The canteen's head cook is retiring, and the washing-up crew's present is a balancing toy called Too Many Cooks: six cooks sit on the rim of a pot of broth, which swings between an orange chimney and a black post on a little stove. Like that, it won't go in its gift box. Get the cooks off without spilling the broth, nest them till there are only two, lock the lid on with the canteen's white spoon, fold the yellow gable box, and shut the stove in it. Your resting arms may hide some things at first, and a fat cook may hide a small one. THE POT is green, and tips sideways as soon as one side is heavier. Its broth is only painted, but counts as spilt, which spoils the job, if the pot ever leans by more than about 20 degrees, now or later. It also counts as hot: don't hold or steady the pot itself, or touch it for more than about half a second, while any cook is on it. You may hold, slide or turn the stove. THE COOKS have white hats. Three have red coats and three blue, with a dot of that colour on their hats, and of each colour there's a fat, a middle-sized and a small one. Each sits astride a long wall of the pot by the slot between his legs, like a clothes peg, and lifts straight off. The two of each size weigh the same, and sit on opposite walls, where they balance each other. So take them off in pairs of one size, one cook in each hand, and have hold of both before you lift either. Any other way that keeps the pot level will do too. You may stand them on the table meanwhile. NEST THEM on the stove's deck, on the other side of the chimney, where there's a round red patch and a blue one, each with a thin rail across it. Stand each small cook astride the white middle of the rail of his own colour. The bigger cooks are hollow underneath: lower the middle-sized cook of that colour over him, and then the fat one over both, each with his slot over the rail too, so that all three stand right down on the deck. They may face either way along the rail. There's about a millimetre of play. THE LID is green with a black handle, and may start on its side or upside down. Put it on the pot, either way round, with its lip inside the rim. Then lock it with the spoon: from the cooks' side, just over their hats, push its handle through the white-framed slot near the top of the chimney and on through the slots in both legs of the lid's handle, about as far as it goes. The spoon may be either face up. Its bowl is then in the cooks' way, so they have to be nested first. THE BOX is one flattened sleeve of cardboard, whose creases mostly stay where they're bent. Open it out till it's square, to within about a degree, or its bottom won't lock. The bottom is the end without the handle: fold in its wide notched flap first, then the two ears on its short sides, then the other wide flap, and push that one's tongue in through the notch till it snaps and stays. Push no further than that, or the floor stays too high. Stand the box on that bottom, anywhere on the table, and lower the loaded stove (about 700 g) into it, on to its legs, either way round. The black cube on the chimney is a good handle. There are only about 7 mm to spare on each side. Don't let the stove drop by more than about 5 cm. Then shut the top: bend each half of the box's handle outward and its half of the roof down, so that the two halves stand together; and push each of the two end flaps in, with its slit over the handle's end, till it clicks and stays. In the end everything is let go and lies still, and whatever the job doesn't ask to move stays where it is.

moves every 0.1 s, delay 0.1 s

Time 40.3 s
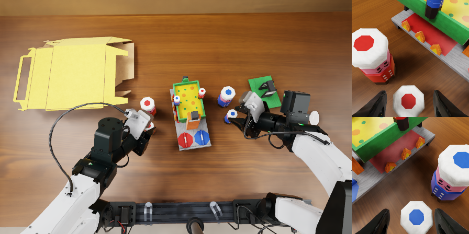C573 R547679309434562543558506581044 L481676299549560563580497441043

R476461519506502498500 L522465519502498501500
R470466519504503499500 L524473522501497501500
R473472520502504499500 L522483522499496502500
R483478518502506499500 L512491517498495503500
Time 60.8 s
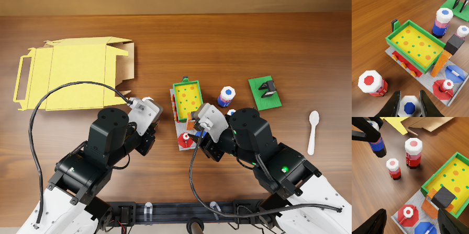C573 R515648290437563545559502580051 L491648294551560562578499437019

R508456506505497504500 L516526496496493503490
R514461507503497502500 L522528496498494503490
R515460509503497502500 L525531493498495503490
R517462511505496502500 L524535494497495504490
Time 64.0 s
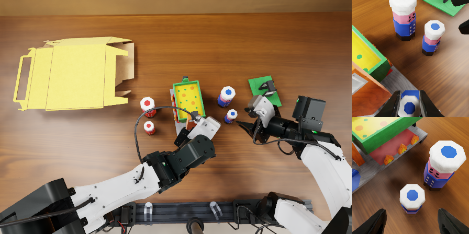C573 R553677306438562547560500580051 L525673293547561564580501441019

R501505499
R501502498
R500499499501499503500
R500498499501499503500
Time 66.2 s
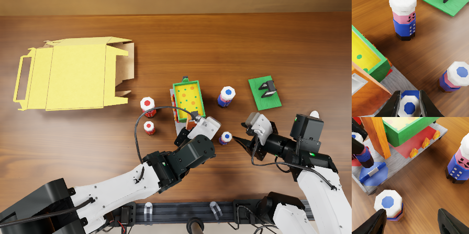C573 R549677293435560547559501581051 L525673293547561564580501441019

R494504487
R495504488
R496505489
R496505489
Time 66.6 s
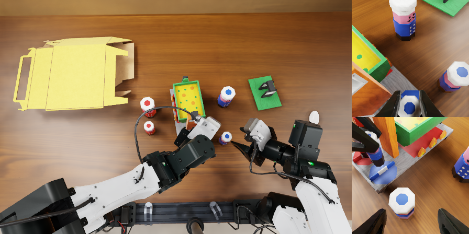C573 R548677289435559548559500581051 L525673293547561564580501441019

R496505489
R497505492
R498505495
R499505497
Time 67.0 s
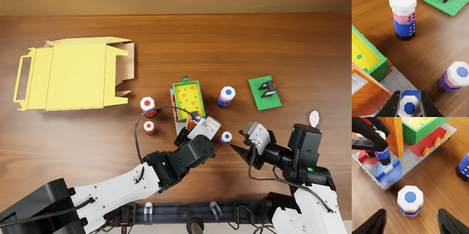C573 R547677287435559548559500580051 L525673293547561564580501441019

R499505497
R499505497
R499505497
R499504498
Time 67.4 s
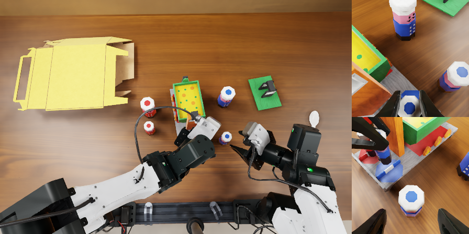C573 R547677287435560547559501580051 L525673293547561564580501441019

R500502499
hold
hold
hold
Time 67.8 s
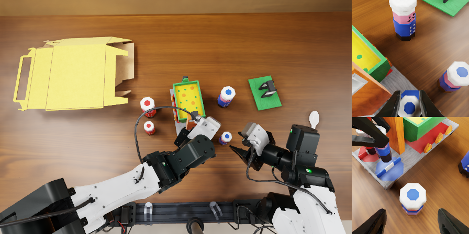C573 R547678286436561547560501580051 L525673293547561564580501441019

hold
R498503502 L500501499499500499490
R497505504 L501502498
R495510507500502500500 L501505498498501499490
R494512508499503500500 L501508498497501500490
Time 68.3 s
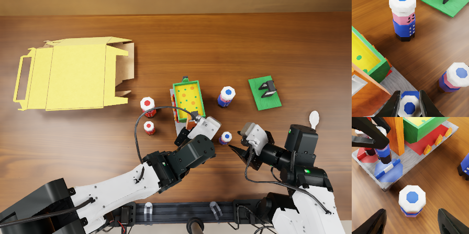C573 R546678288436560549560498580051 L525673293547561564580500441019

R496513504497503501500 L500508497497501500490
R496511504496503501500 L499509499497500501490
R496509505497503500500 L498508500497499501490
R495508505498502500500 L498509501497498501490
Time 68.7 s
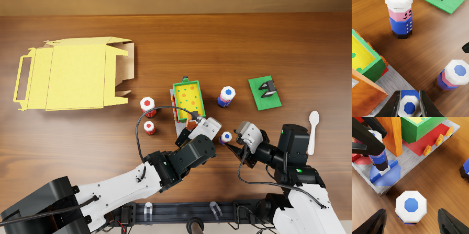C573 R543682289436560549560499580051 L526676293547563562580500439019

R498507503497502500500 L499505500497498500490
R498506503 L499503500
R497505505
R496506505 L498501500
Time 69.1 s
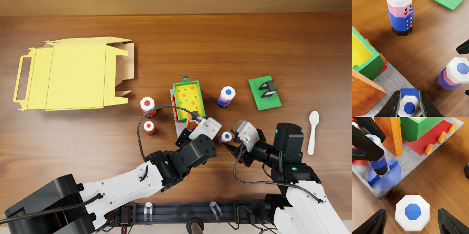C573 R542684290437560549561500579051 L526676293547563562580499440019

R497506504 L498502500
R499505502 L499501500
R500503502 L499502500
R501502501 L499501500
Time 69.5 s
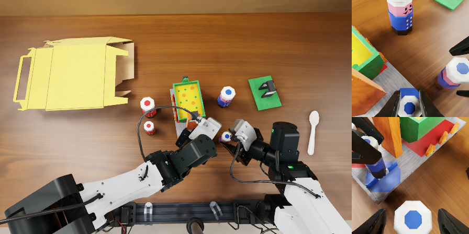C573 R541685291437561548561501579051 L526676293547564561580498440019

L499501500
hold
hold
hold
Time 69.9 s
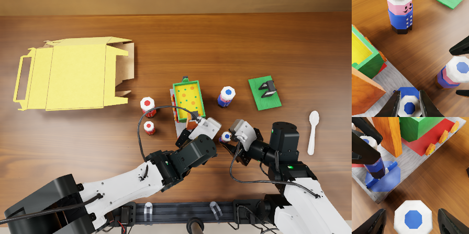C573 R541685291437561548561501579051 L526677293547564561580498441019

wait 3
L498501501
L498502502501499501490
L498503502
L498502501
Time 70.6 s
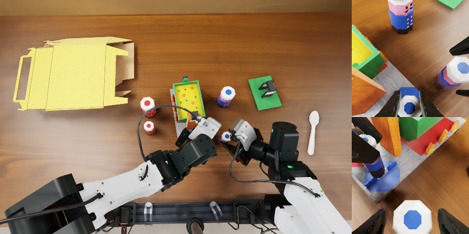C573 R541685291437561548562501579051 L526677293546564561581498441019

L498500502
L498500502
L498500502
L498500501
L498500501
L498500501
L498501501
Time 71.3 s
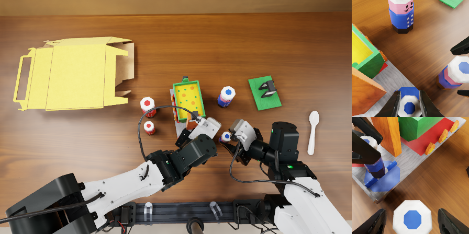C573 R541685291437561548562501579051 L526677293546564561581499441019

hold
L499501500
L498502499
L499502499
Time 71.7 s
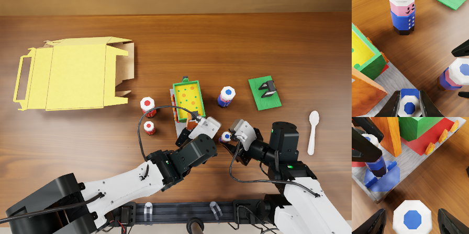C573 R541685291437561548562501579051 L525677293546564562581499441019

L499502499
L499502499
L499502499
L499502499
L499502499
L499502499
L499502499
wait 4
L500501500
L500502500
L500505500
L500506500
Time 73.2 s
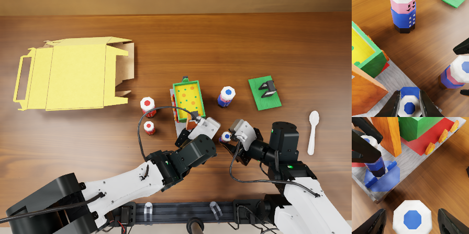C573 R541685291437561548562501579051 L525678293545564562581499441019

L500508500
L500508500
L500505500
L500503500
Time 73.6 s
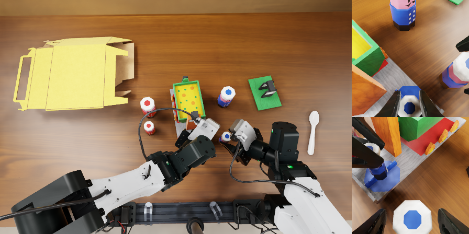C573 R541685291437561548562501579051 L525680293545564562581499441019

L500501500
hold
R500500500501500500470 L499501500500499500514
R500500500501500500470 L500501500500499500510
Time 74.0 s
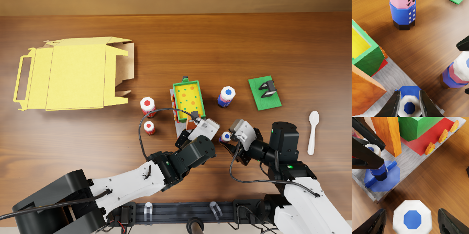C573 R541685291437561548562501579035 L525680293545564562581499441021

R499500500500500500486 L500501500499499500506
R500500499500500500491
R500500500500500500491
R500500500500500500491
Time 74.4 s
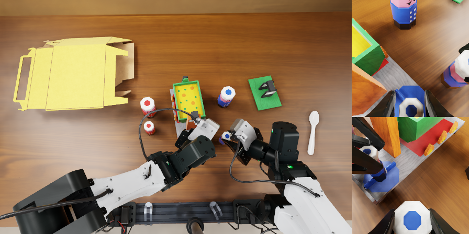C573 R541685291437561549562500579031 L525681293545564562581500442029

hold
L504489500501500498500
L507480500502501497500
L508468497502502496500
L510454495503502494500
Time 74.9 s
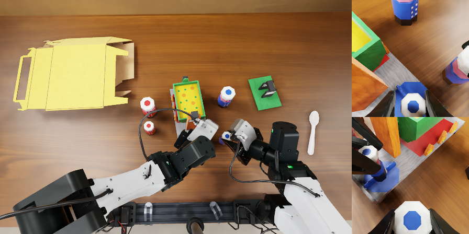C573 R541685291437561549562500579031 L524681293543567561581501442029

L511441496504502492522
L510437496504501493522
L508448499504501494511
R500488504502500500490 L507439500504500493500
